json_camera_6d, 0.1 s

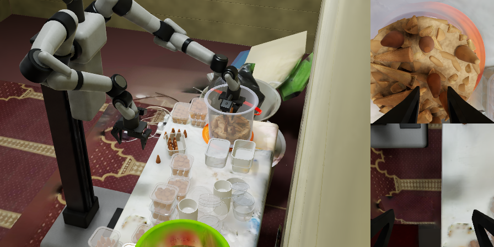R -197 75 1741, -4 79 61, 95 21 -21, 89. L 183 -30 1991, -13 86 49, -92 -28 25, 31. Camera 1274, 0 -80 -60
{"right": {"position": [-0.197, 0.075, 1.741], "rotation": [0.297, -0.570, 0.766, 0.954, 0.209, -0.214], "gripper": 0.089}, "left": {"position": [0.183, -0.030, 1.991], "rotation": [-0.358, 0.418, -0.835, -0.925, -0.283, 0.255], "gripper": 0.031}}

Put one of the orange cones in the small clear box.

{"right": {"position": [-0.197, 0.075, 1.741], "rotation": [0.297, -0.570, 0.767, 0.954, 0.209, -0.214], "gripper": 0.089}, "left": {"position": [0.182, -0.026, 1.993], "rotation": [-0.358, 0.417, -0.835, -0.924, -0.286, 0.253], "gripper": 0.000}}
